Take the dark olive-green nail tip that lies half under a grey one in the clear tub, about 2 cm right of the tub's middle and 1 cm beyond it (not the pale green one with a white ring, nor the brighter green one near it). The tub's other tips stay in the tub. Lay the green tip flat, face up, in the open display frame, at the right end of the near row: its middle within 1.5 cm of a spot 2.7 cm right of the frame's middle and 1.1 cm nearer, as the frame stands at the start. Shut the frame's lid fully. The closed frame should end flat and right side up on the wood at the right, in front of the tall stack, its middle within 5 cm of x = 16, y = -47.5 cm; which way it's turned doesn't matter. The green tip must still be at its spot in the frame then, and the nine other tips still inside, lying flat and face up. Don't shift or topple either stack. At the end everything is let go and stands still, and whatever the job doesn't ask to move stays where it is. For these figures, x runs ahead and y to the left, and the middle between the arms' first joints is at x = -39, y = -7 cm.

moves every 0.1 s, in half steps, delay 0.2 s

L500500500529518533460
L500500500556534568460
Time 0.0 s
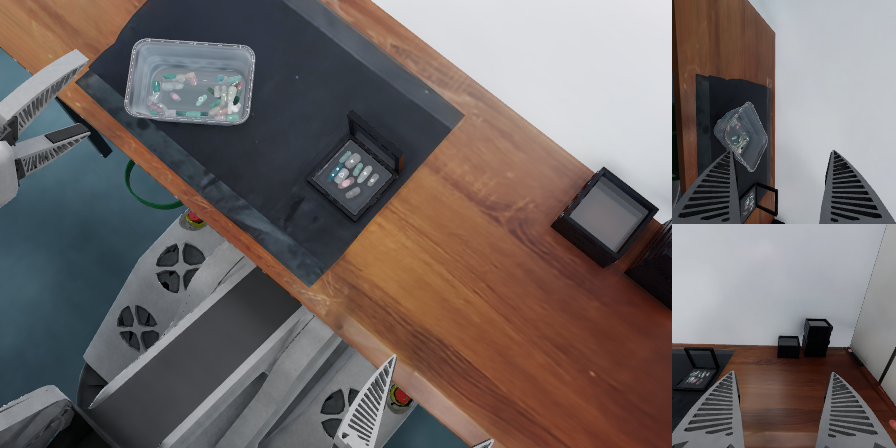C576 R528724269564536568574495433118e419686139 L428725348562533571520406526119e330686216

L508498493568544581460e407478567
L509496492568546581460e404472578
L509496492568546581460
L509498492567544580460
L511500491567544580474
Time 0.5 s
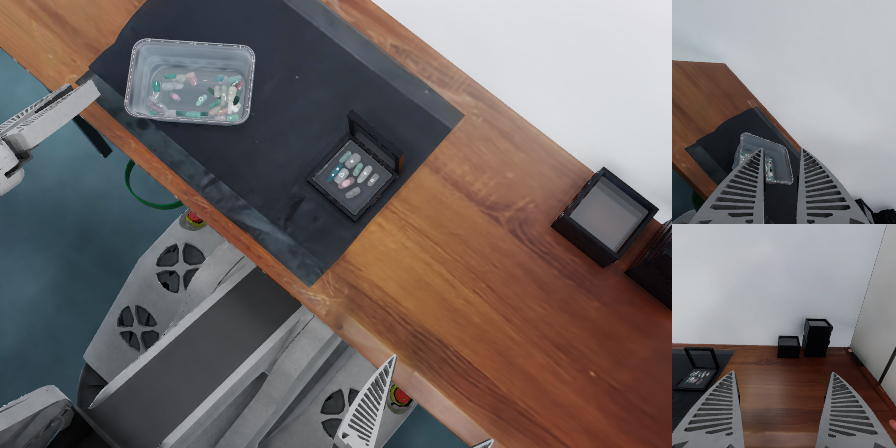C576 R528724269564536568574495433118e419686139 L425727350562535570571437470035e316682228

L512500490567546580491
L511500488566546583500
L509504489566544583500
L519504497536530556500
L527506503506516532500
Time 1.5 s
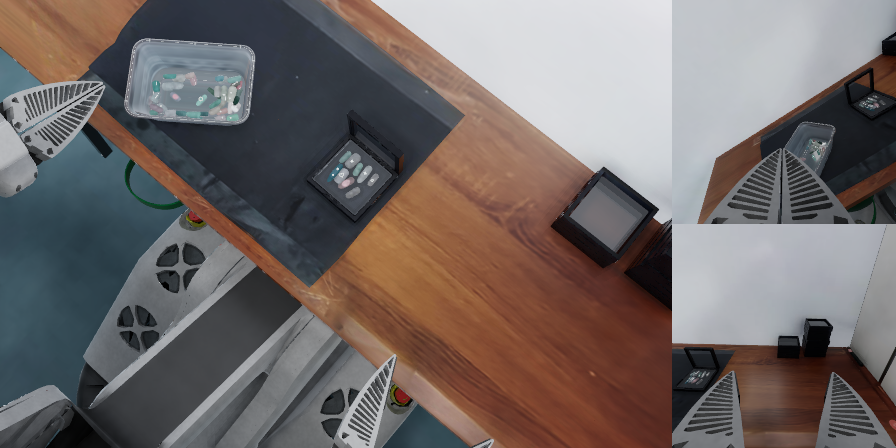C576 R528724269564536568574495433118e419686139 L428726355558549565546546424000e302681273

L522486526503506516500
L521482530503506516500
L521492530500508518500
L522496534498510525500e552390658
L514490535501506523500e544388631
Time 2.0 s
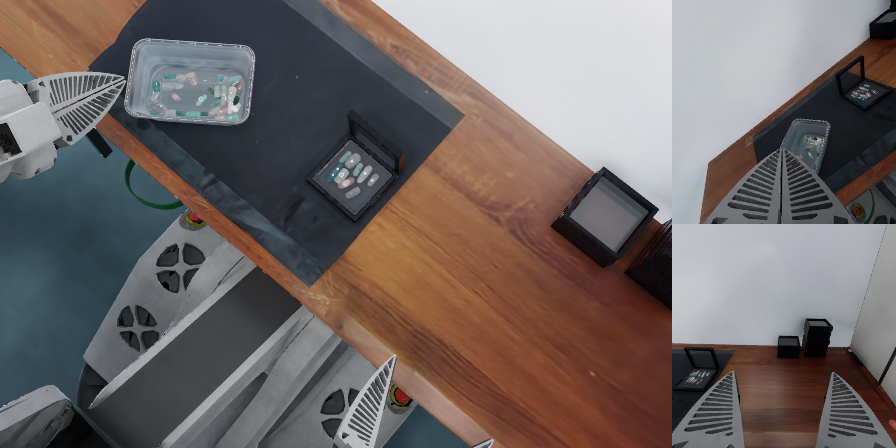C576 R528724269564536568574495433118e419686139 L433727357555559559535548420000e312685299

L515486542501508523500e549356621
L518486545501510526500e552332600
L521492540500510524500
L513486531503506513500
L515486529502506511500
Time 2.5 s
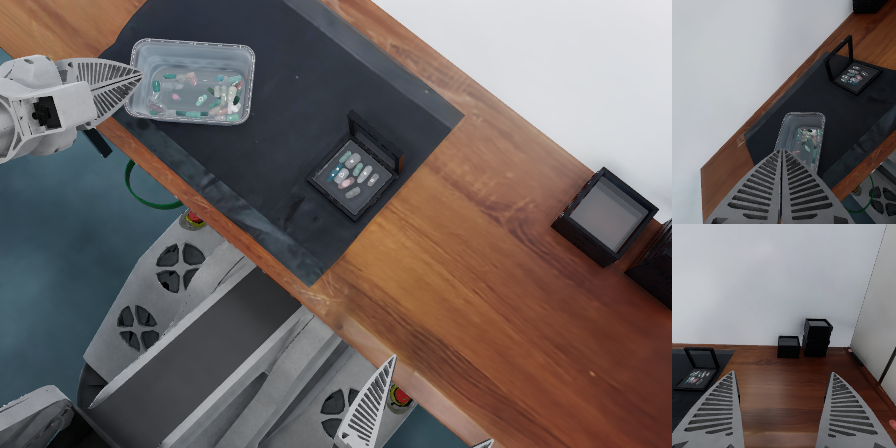C576 R528724269564536568574495433118e419686139 L438729361547572552519549415000e322660324

L520506517496510517500
L530480538500510516500
L541472541502514517500e572510568
L551474541499520520500e581466570
L551472541499522520500e582430564
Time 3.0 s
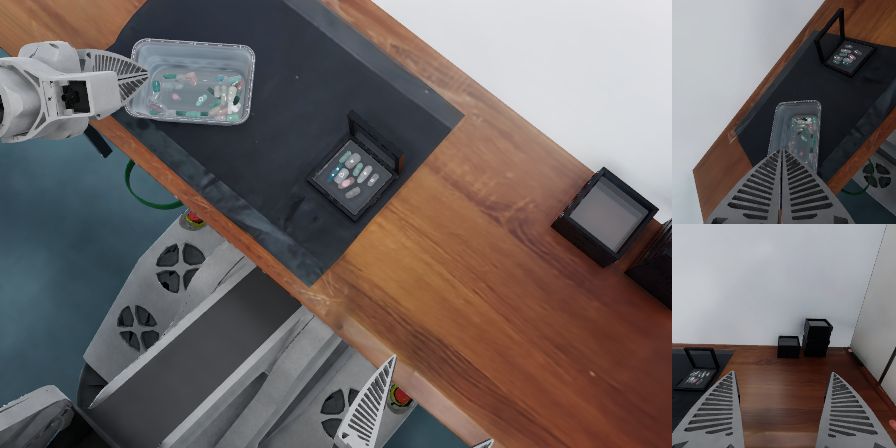C576 R528724269564536568574495433118e419686139 L438735363539580545507546412000e332648333

L546474547498522523500e581406557
L542476548498522525500e586388550
L539476551498522525500e584390541
L533478553497524527500e581392533
L530480556497524527500e579406524
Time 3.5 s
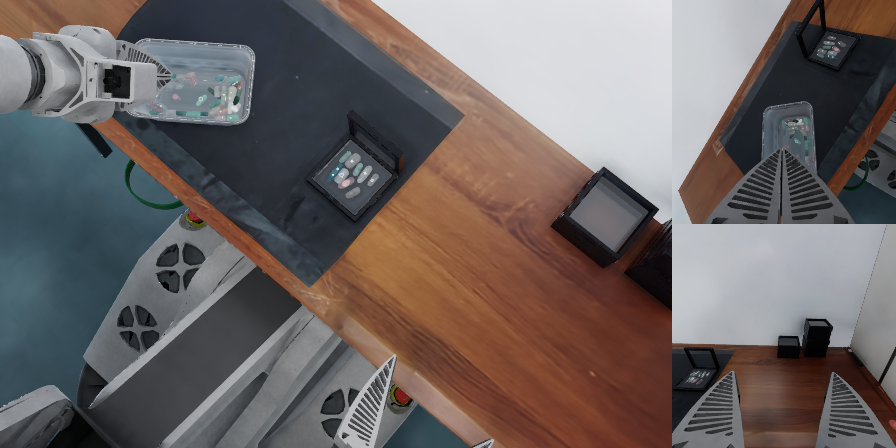C576 R528724269564536568574495433118e419686139 L444738364534587536493541409000e343644342

L527478553498522523500e568422515
L527488540496520520500e562440510
L532494525493518514500
L527506516492516512500
L520514511491516513500
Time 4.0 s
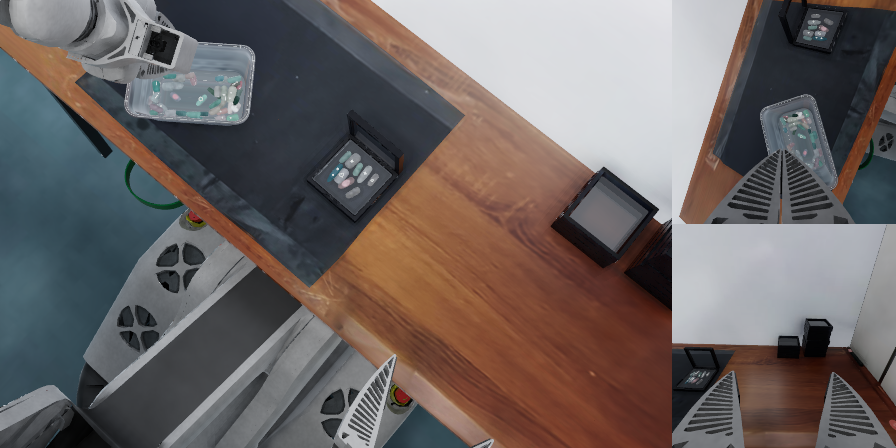C576 R528724269564536568574495433118e419686139 L448740372520595525470530410000e359628348

L519514510491516513500e554464498
L521512509492514509500e553466497
L522502510497512505500
L516506510497512505500
L511512506494510508500
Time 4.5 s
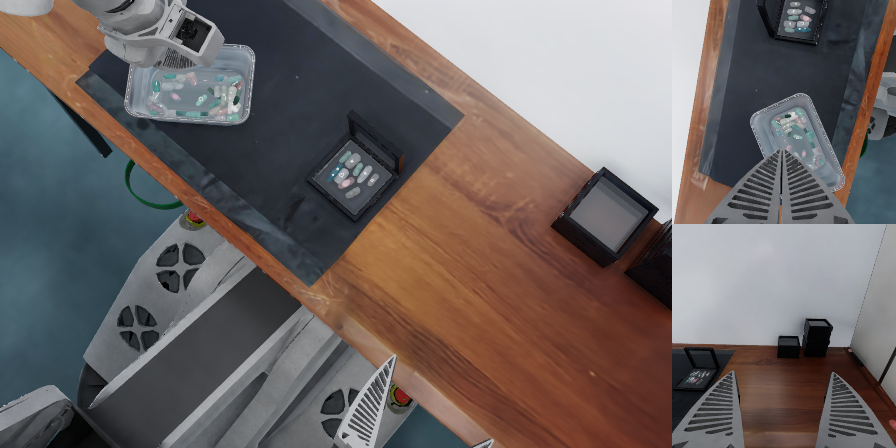C576 R528724269564536568574495433118e419686139 L452746374510599514454517413000e372621348

L510514505494510508500
L510512505494510505500
L507512502494508505500
L505512503497506505500
L504510502498506504500
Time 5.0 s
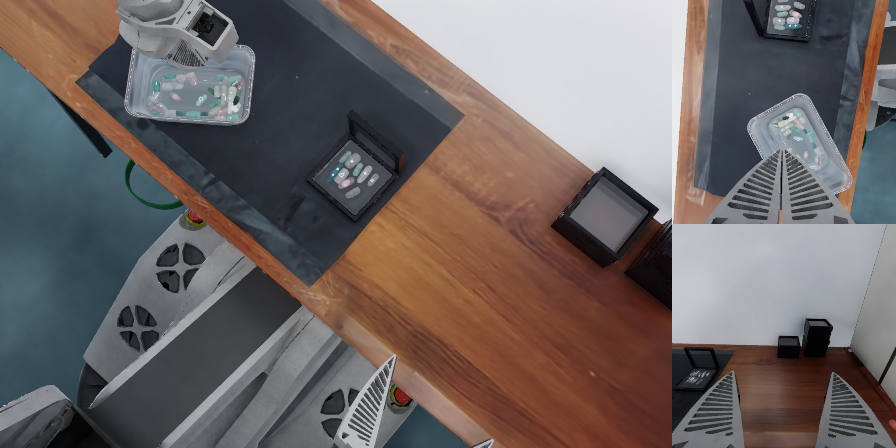C576 R528724269564536568574495433118e419686139 L454749375505600507446509416000e380619348

L503510500497506503500
L501510502497506503500
L501510502497504503500
L503510500495504504500
L501512502495506504500
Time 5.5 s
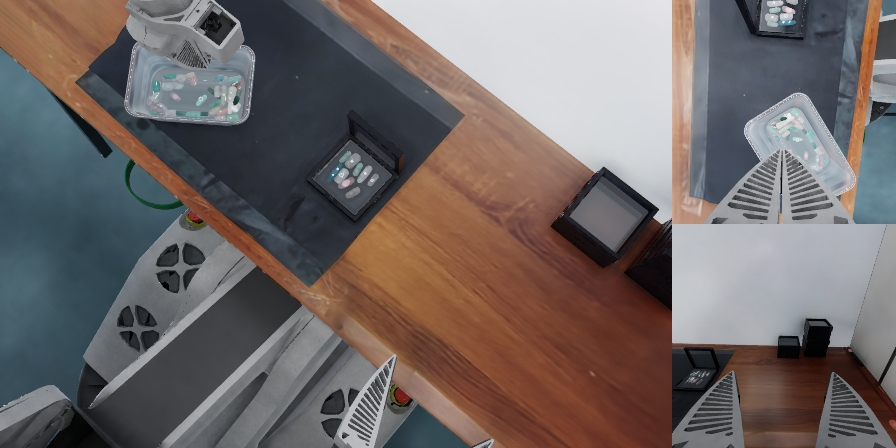C576 R528724269564536568574495433118e419686139 L454751375502600504443505418000e383620348

L501512502497506503500
L501512502497506503500
L501512502495506504500
L503512500497506505500
L503510500497506505500
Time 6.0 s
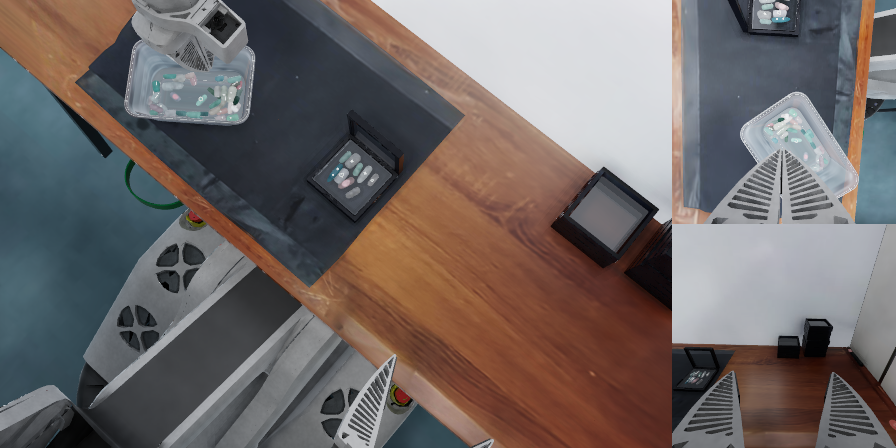C576 R528724269564536568574495433118e419686139 L454754375500600501439500421000e387621348

L503510500497504503500
L501506502
hold
hold
hold
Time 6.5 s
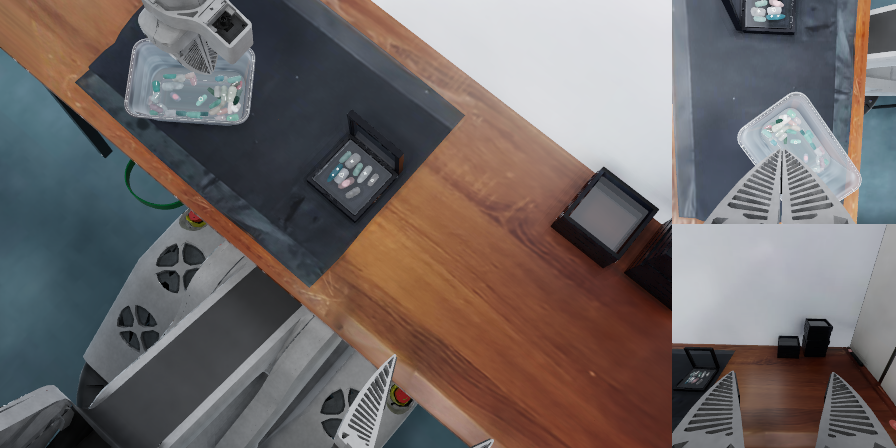C576 R528724269564536568574495433118e419686139 L455756375497600498437497422000e390622348

L498504501
L497508500
L497512500
L498510501
L498510501
L500510503
L500512503
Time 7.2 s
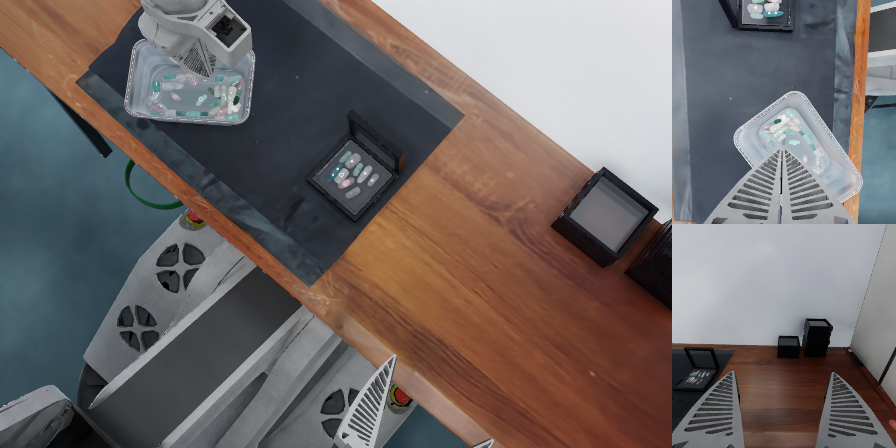C576 R528724269564536568574495433118e419686139 L454757375497600498437497422000e390623348

L500510503
L500510500
L501510502
L500510500
L501508502
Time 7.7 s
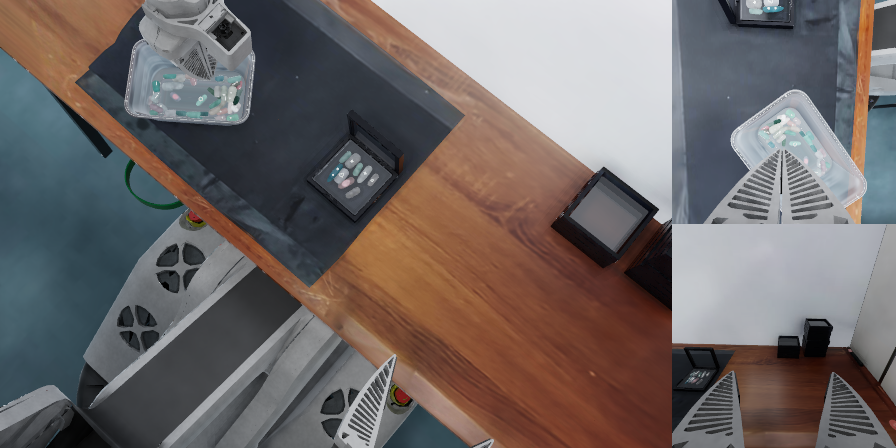C576 R528724269564536568574495433118e419686139 L454760375497600498437497422000e390624349

L500510500
L498510501
L498510501
L501510502
L500510503
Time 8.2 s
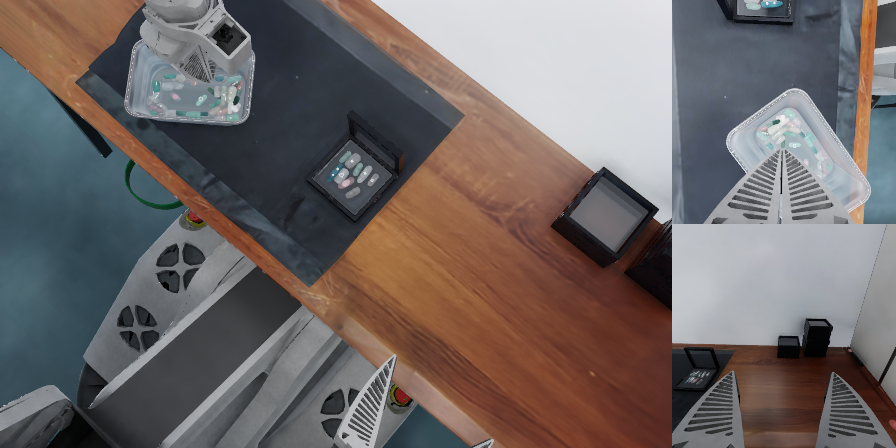C576 R528724269564536568574495433118e419686139 L454762375497600498437497422000e391625349

L501510502
L500510500
L500510500
L500510500
L500510500
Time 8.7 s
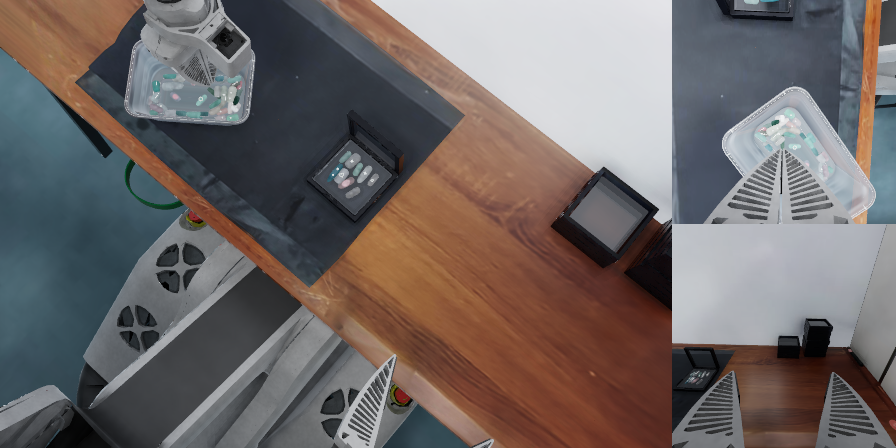C576 R528724269564536568574495433118e419686139 L454764375497600498437497422000e391627349

L500510503
L500510503
L501510502
L500510500
L500510500
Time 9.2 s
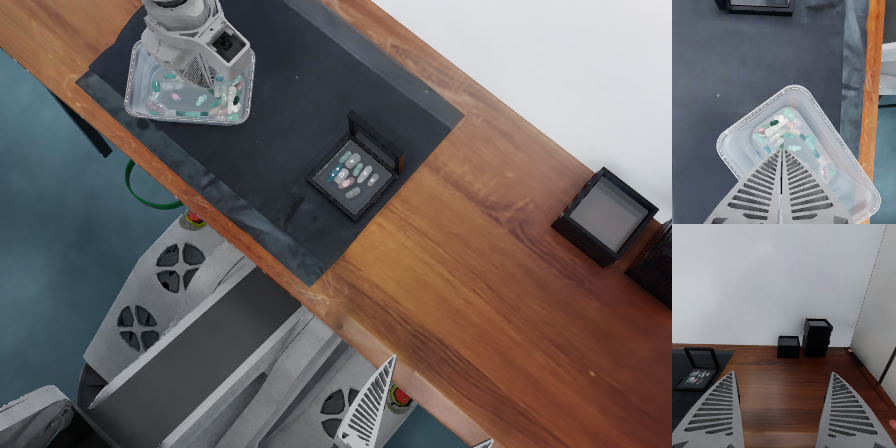C576 R528724269564536568574495433118e419686139 L453767375497600498437497422000e391628349

L501510502
L501510502
L501510502
L500510500
L501510502
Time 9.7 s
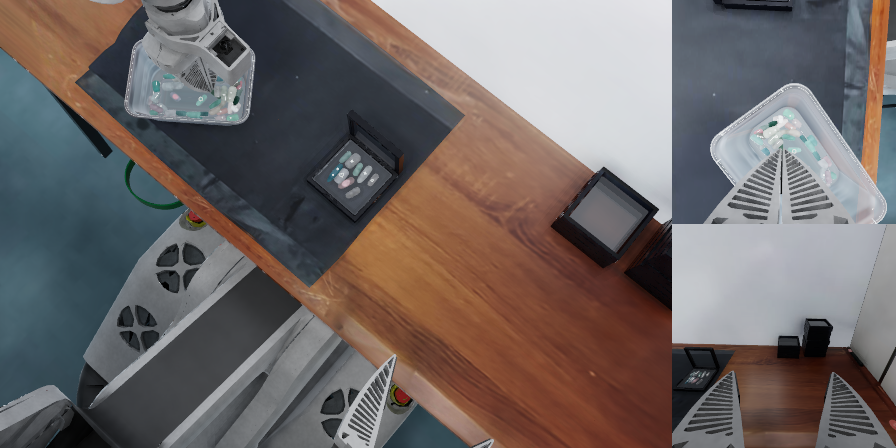C576 R528724269564536568574495433118e419686139 L453769375497600498437497422000e392629349

L500508503
L500506503
L500504503
L500504503
L500504503
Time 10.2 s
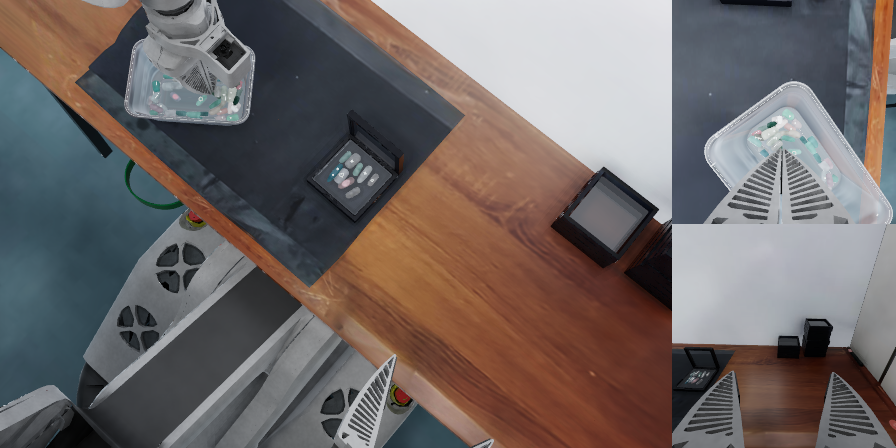C576 R528724269564536568574495433118e419686139 L453771375497600498437497422000e392630350

L500506503
L500506503
L500506503
L500506503
L500506503
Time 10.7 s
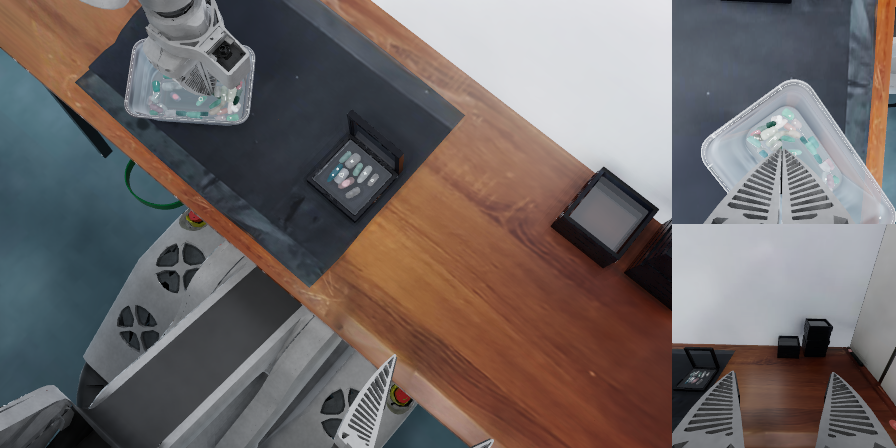C576 R528724269564536568574495433118e419686139 L453772375497600498437497422000e392631350

L500500500
hold
L500498500
L498498501
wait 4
L498496501
L498492501500496500500
L500494506
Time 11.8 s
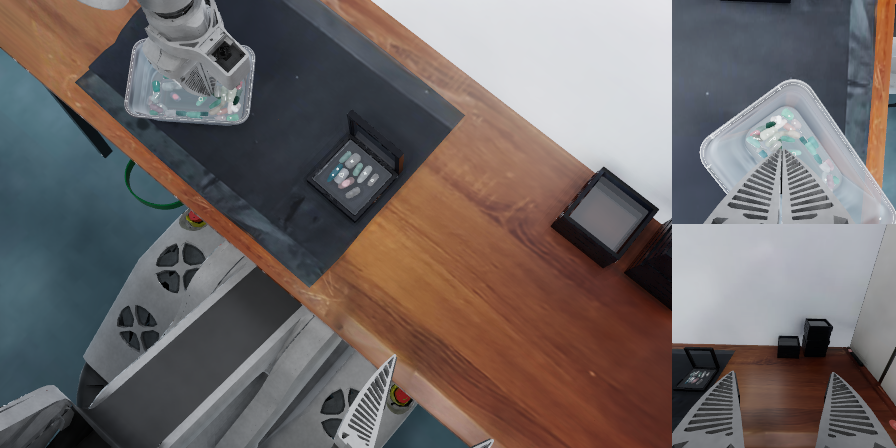C576 R528724269564536568574495433118e419686139 L452772375497600498437497422000e392631350

L500496506
L501500502
L503504500
L503504500
L503504497
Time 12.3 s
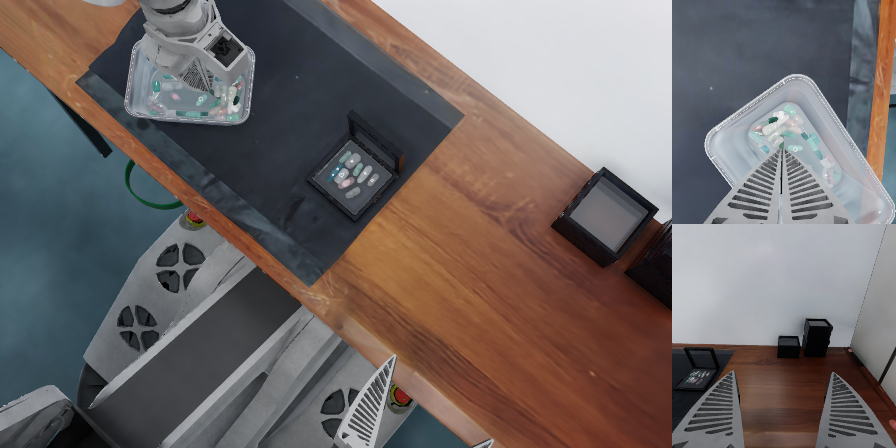C576 R528724269564536568574495433118e419686139 L452771376497600499438497421000e392631350

L505502496
L505502496
L503502497
L503500497
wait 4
L503500497
L506500498498502501500
L504504499
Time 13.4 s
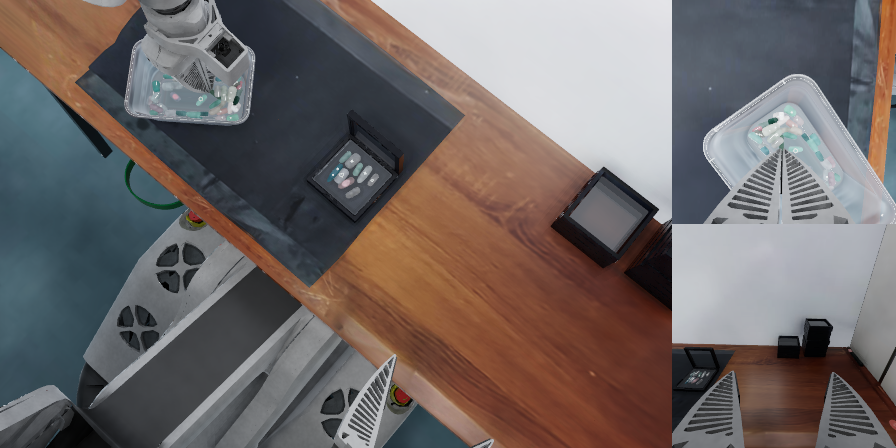C576 R528724269564536568574495433118e419686139 L452772376497600498438497421000e392631350

L502506499
L499506498500490500500
L496504498500478500500
L489504499501472502500
L487504500501472502500
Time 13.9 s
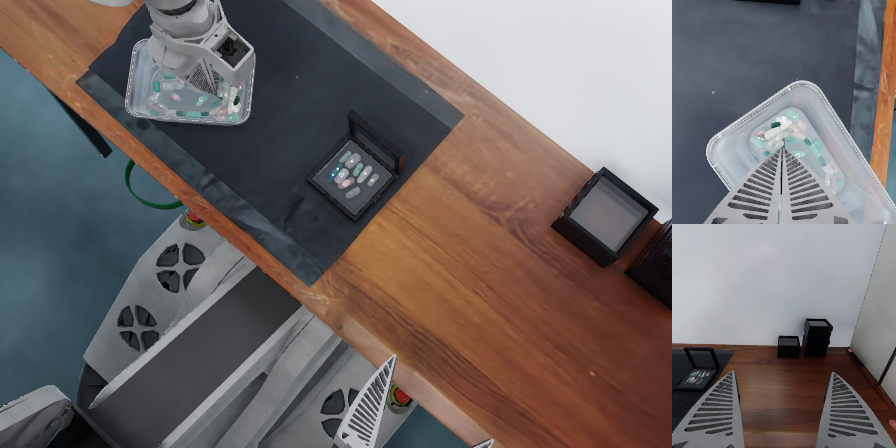C576 R528724269564536568574495433118e419686139 L454772375497600498439497421000e393632350

L486506499500472503500
L486506499500472503500
L484508500500472503500
L484508500500472503500
L482506500500472503500
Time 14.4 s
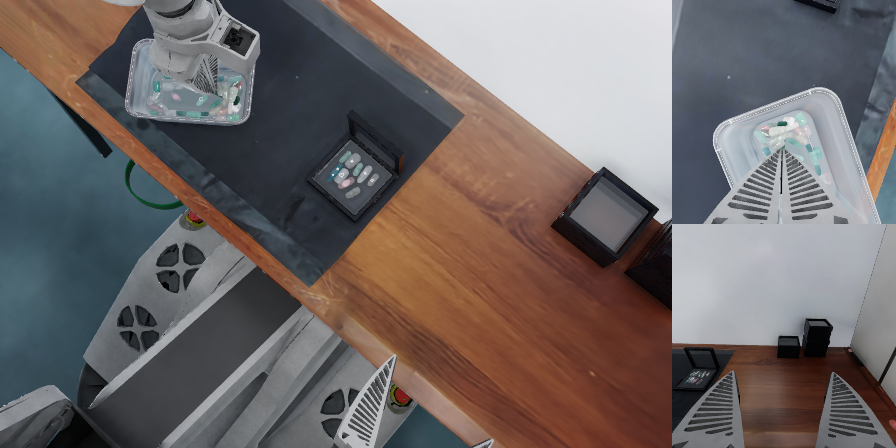C576 R528724269564536568574495433118e419686139 L452772375499600497462497407000e392634350

L482506500500472503500
L480506501500472503500
L482508500501472504500
L477508498501474504500
L476510497498476504500
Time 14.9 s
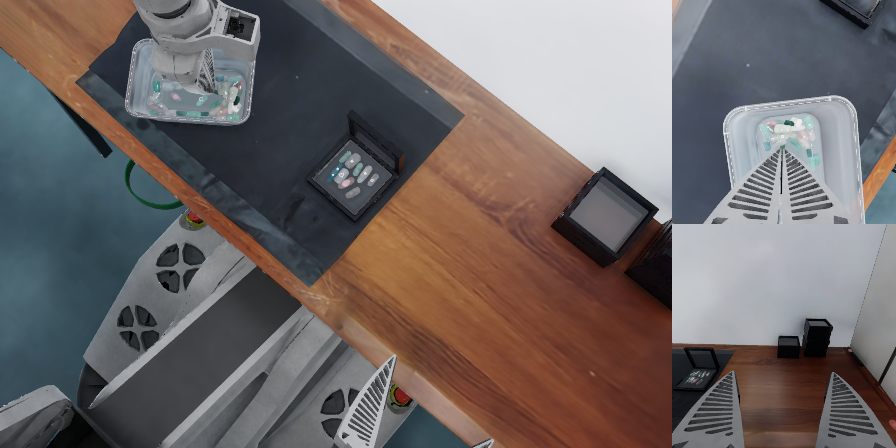C576 R528724269564536568574495433118e419686139 L451772374500600497485497401000e391637351

L475508495498476504500e500500500
L473508497498476504500e502494499
L473502497500480503500
L472498495500484506500
L473500497500488506500e499486498
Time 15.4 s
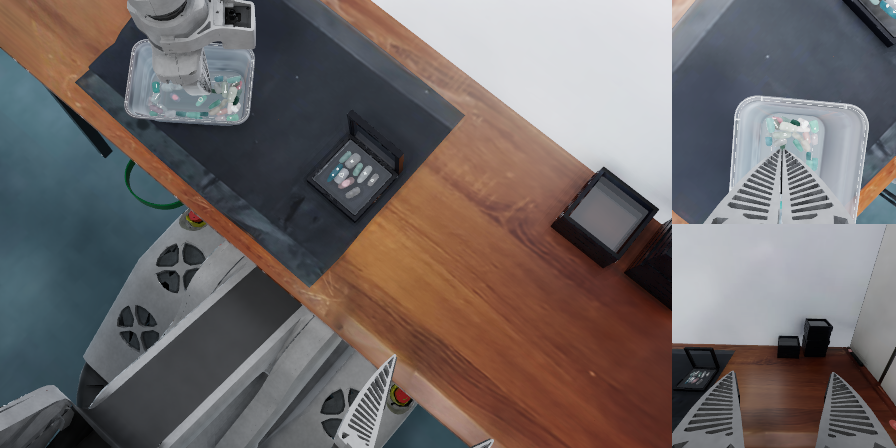C576 R528724269564536568574495433118e419686139 L449772373501600497506497400000e390638351

L480502499500490503500e503480497
L486496502500492500500
L484496500501492502500
L486498499501492502500
L486500496498492501500e505480496
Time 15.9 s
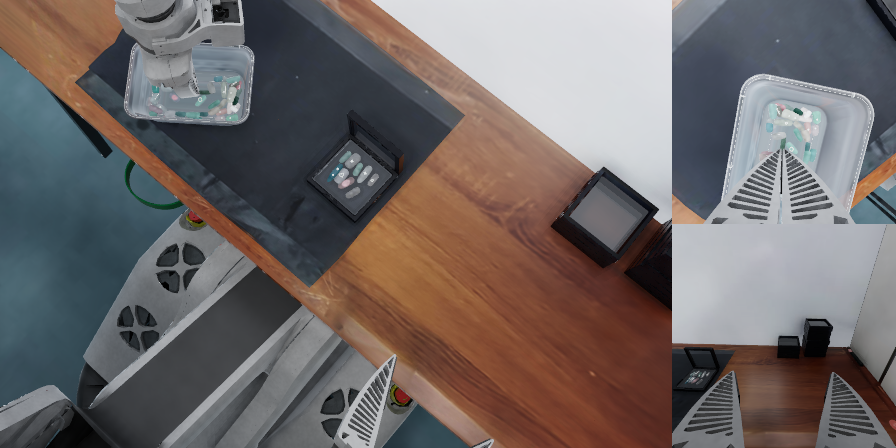C576 R528724269564536568574495433118e419686139 L445772372499600496516497401000e389636351

L483502496498492501500e507478496
L491494502500494500500
L494496500501486502500
L497498497501478502500
L496502498500474500500
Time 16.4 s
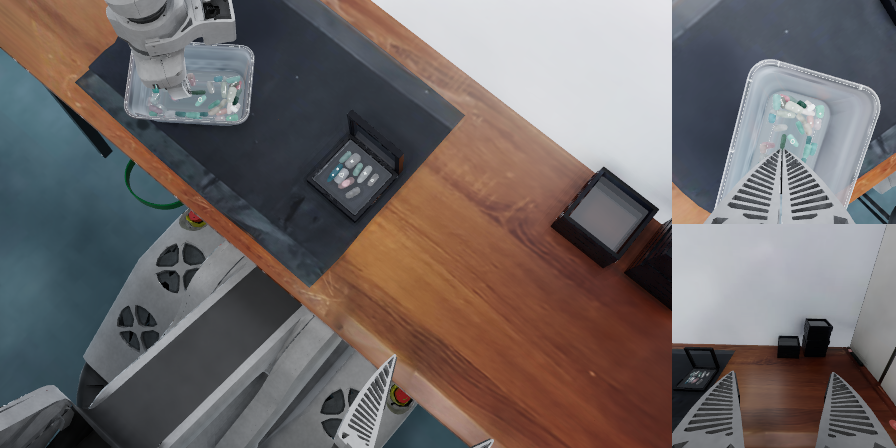C576 R528724269564536568574495433118e419686139 L443772371499600496524496403000e389633351

L499504498500474500500e506490498
L498504501500474500500e510488496
L503498503503474500500
L503496500503474500500
L503496500500474500500
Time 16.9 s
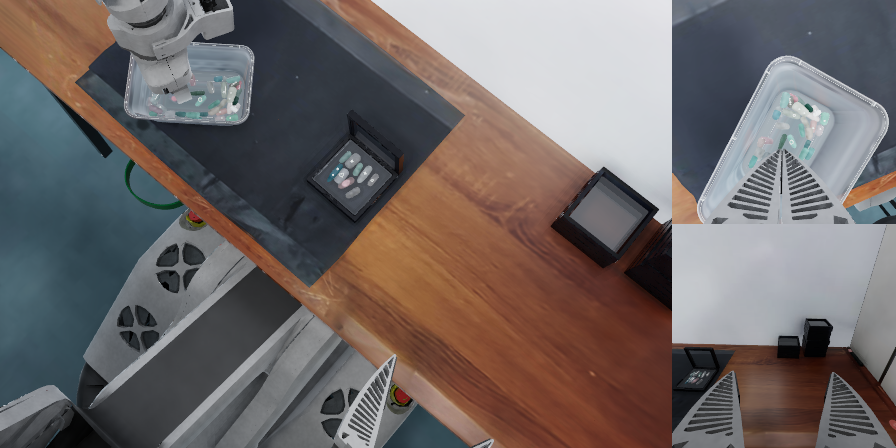C576 R528724269564536568574495433118e419686139 L442772369500600496545496411000e390632350

L504500499500474500500
L504502502501472502500
L506502500502474499500
L506502500502474499500
L504502499500474500500
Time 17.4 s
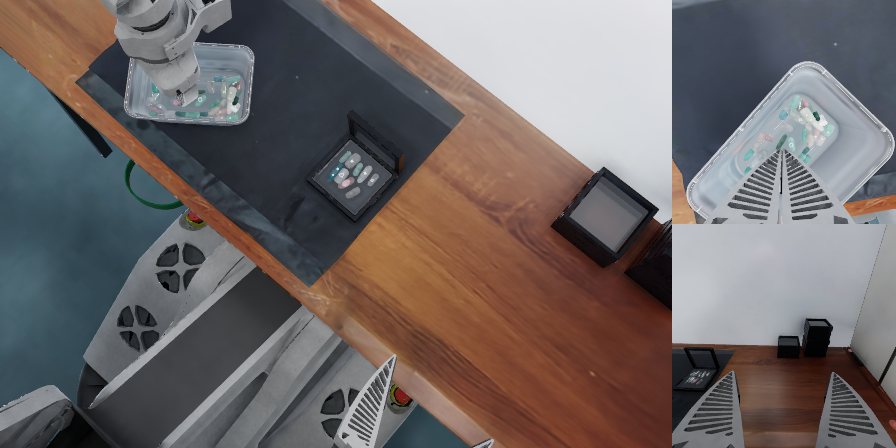C576 R528724269564536568574495433118e419686139 L443772368501600496565497424000e389632350

L506502498500474500500
L504502499500484500500
L500502500
L497504500
L497506500
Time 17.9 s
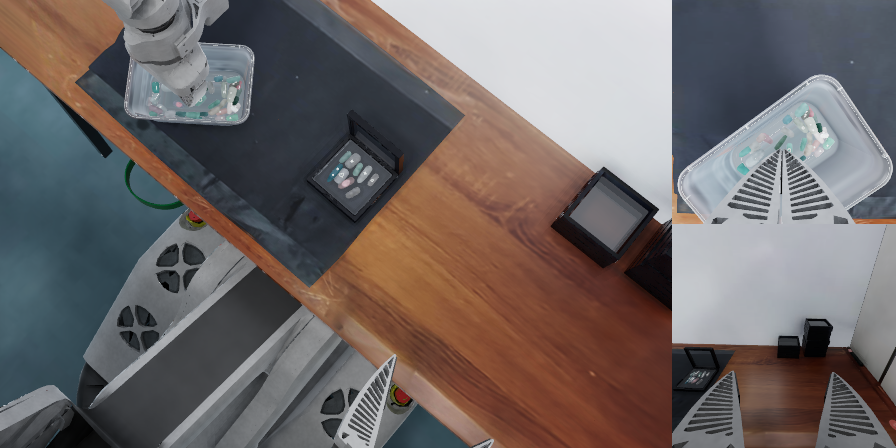C576 R528724269564536568574495433118e419686139 L445772367502600497578496437000e388633351

L500500500
hold
L499498498
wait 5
L500486500
L500472500
L500478500500548500500
L497492500500596500500
L491500492497614503500
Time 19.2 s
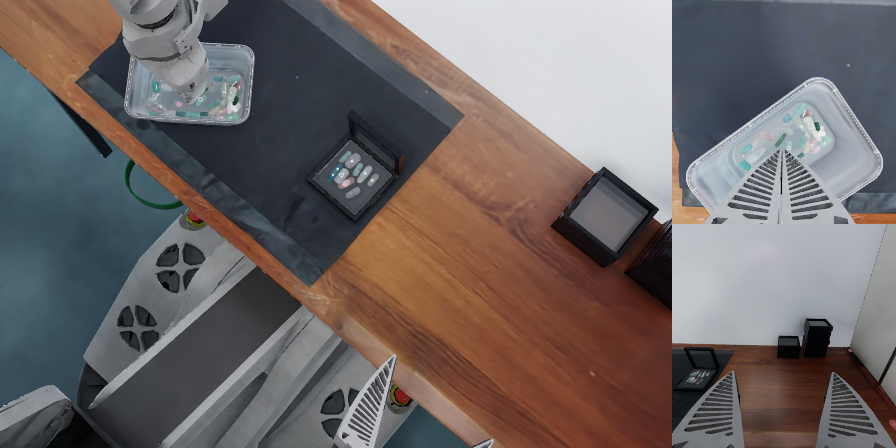C576 R528724269564536568574495433118e419686139 L445769367502600497574496433000e388631350

L485504489498622504500
L484504490500636506500
L486500493500646506500e506456489
L486492493500626506500e508456488
L487484488501646507500e502452487
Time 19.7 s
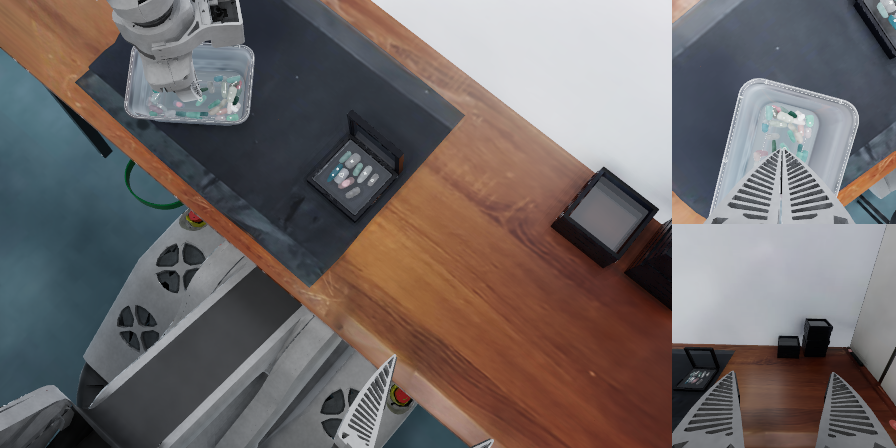C576 R528724269564536568574495433118e419686139 L447770370502600497515497401000e390630350

L486484483499660508500e498454489
L484486482499670508500e495462491
L477488480501674510500e493472492
L478492484501626510500e502484496
L483496493499574508500
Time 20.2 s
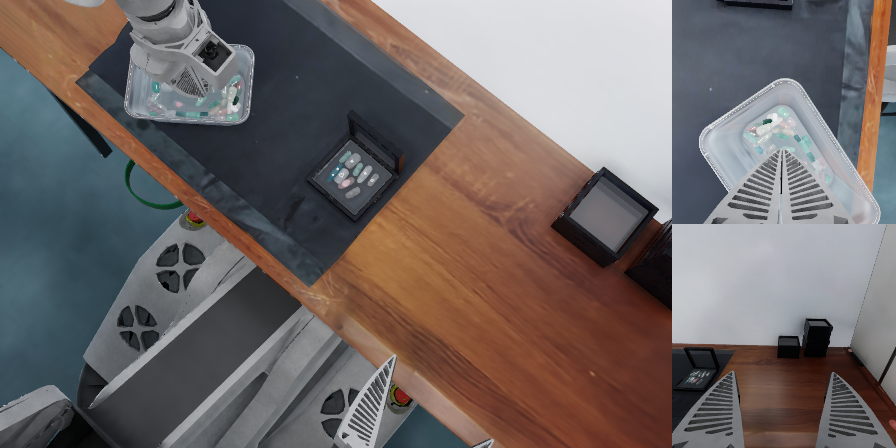C576 R528724269564536568574495433118e419686139 L451769373501600499432500427000e390624348

L504498505500526503500
L513500512503508500500
L511502509501508502500
L509502508501508502500
L507502508
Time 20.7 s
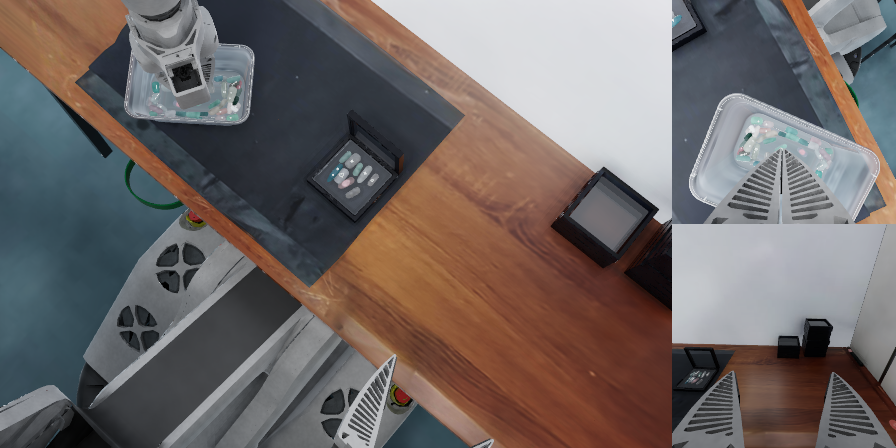C576 R528724269564536568574495433118e419686139 L452769372497600500406497465000e392623348

L507502508
L508502509500504500500
L507502508500506500500
L505502509501506502500
L508502509501506502500
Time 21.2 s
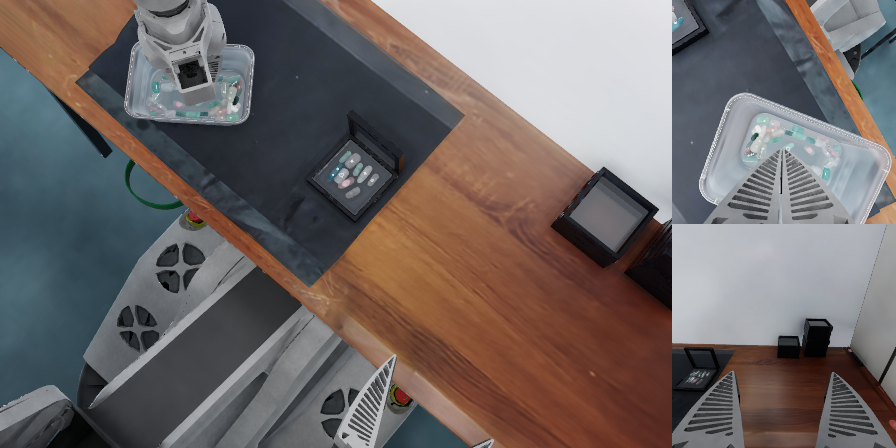C576 R528724269564536568574495433118e419686139 L454769373497600500405497468000e394624348

L508502509501506502500
L507502508
L507502508503506500500
L508502509502506499500
L507502508
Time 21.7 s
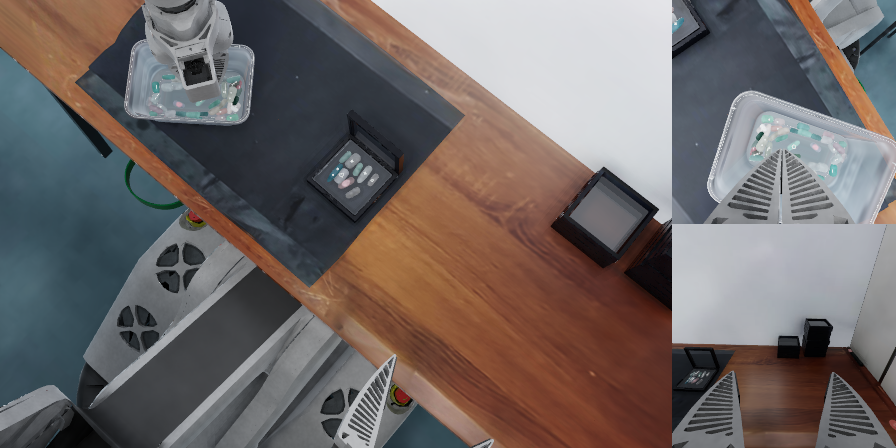C576 R528724269564536568574495433118e419686139 L456769374497600500404497472000e396625347

L502502506
hold
hold
hold
hold
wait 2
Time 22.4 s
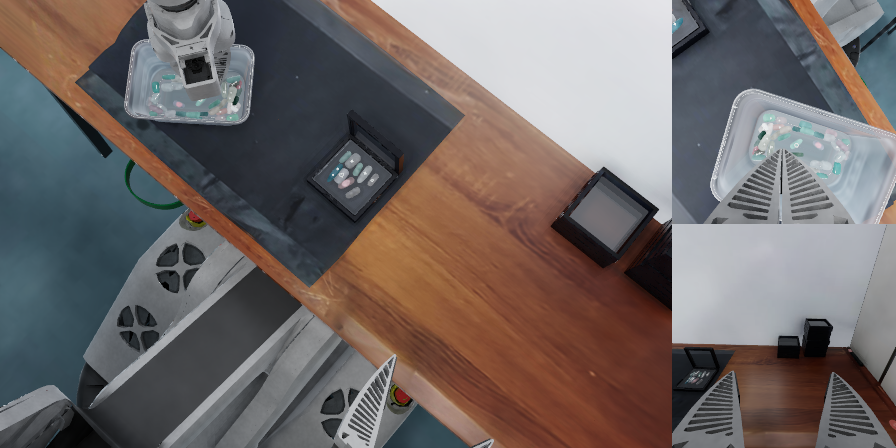C576 R528724269564536568574495433118e419686139 L457770375497600500403497474000e397625347

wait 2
L500504500
L500508500
L500508500
L500508500
L500506500
L500504500
hold
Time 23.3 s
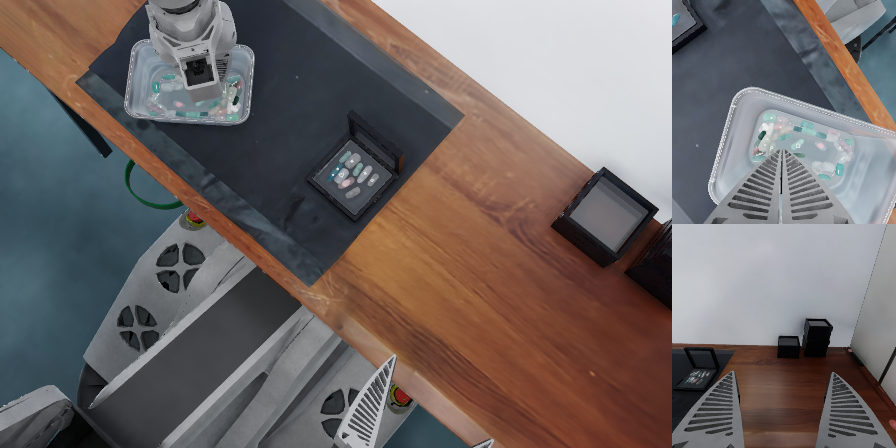C576 R528724269564536568574495433118e419686139 L457771375497600501403498474000e397626347

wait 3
L500502500
L503502497
L505502496
L506504498
L506504498
L505502496
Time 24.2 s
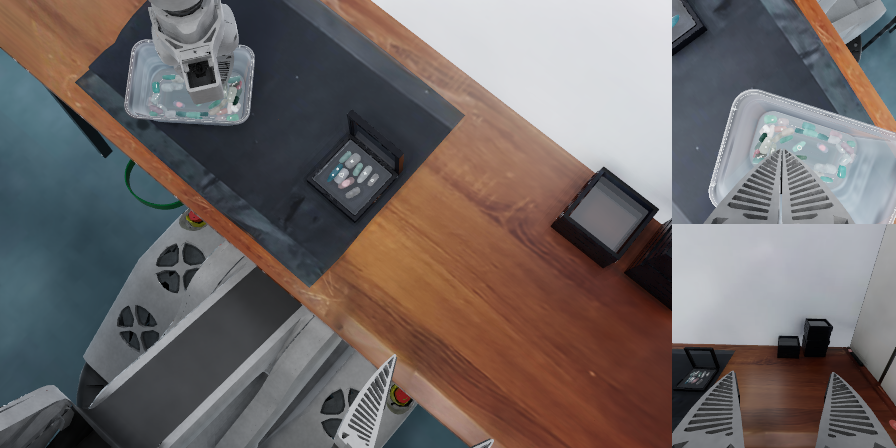C576 R528724269564536568574495433118e419686139 L458772375497600501403498475000e398627347

L505502496
L506502495
L505502493
L505502493
L505500493
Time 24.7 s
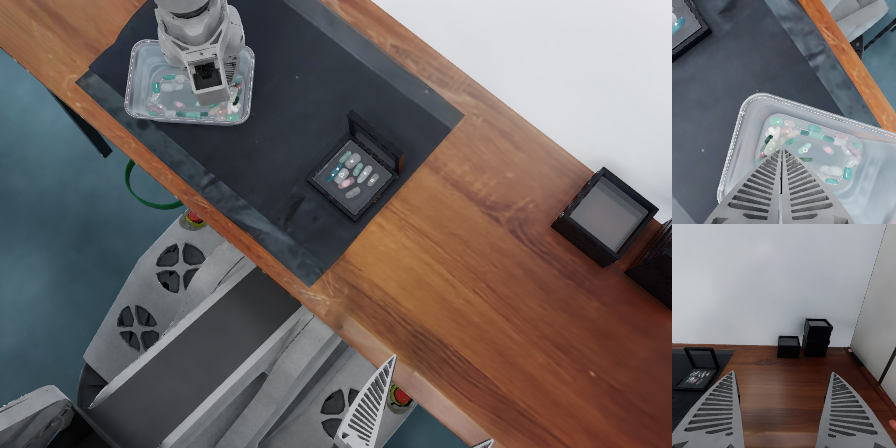C576 R528724269564536568574495433118e419686139 L460772375498600501403498475000e399627347

L500502494
L497502497
L496502498
L496502498
L500500500500500500500
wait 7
L500492500
L500482500
L492486499498500501527
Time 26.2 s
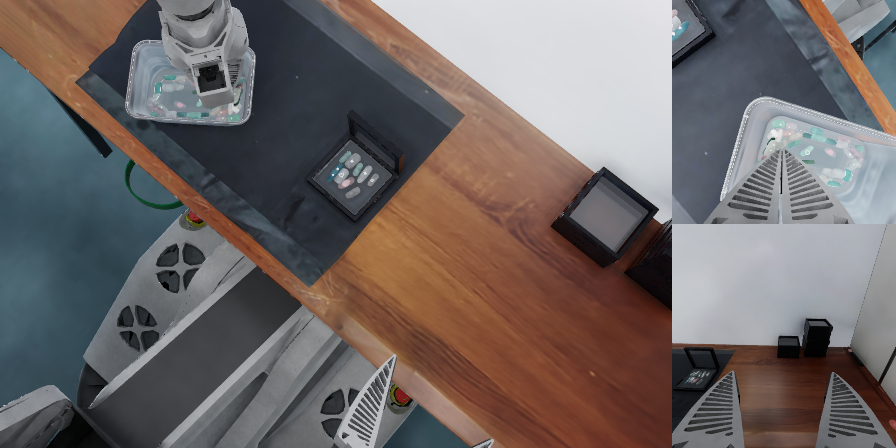C576 R528724269564536568574495433118e419686139 L461772374498600501403498475000e400627347

L486494499498498501527
L483500499500498503520
L486498499
L487498500
L487498503500500503500
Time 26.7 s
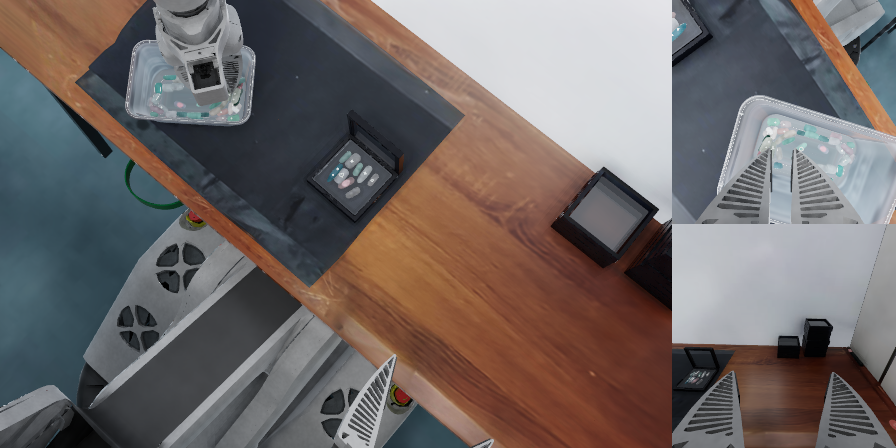C576 R528724269564536568574495433118e419686139 L459770374496600501403497475026e399626347

L488498505
L490500504
L489500502500500503500
L489500502
L489498502
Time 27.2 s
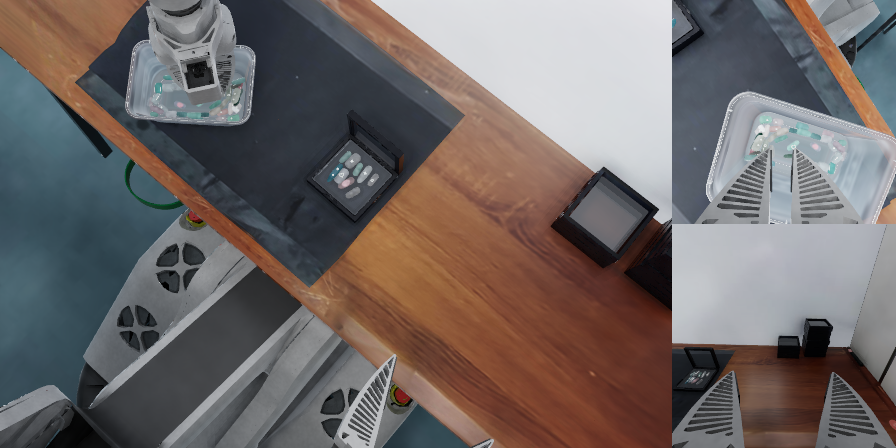C576 R528724269564536568574495433118e419686139 L456770374495600500403495475026e398625347

L489498502498498501500
L490498501
L490500501500500503500
L490500501
L494498500
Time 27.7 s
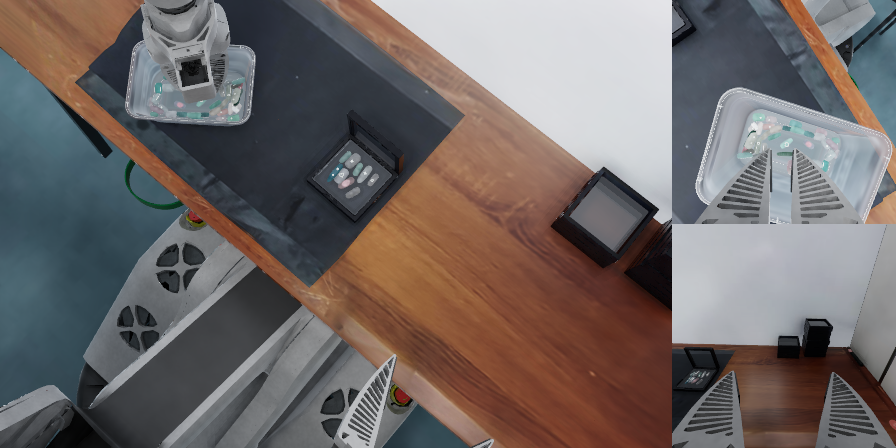C576 R528724269564536568574495433118e419686139 L453770374493600500404494474026e397625347

hold
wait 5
L498504501500502500500
L496508501500504500500
L497508500
L500506500
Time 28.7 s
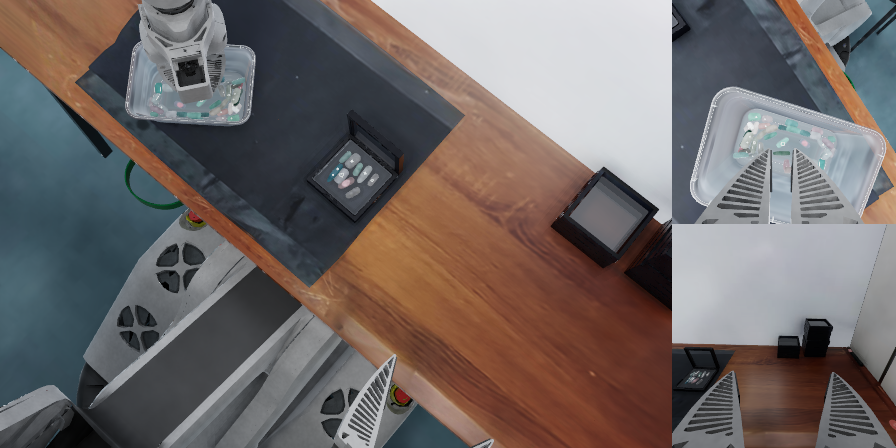C576 R528724269564536568574495433118e419686139 L452770374492600500403493475026e397625347

L501506502
L501506502
L503506503
L503504503
L503502500
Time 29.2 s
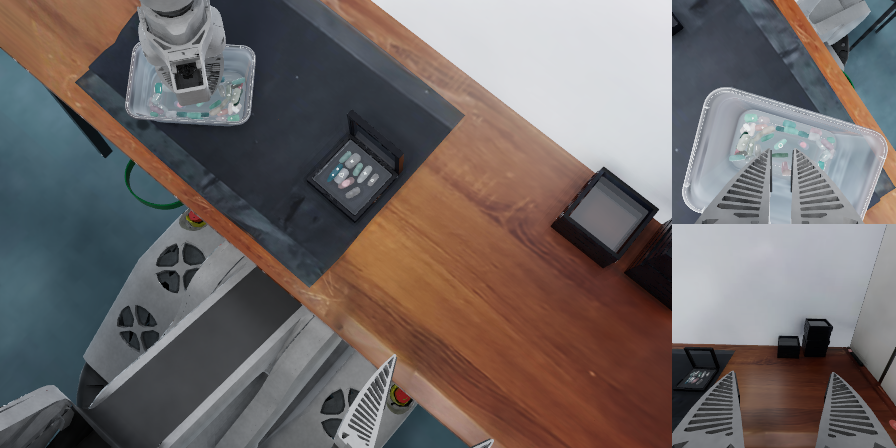C576 R528724269564536568574495433118e419686139 L452772374492600500403492476026e397626347

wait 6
L501502502
hold
L501502502500500500493
L501502502500500500493
hold
hold
hold
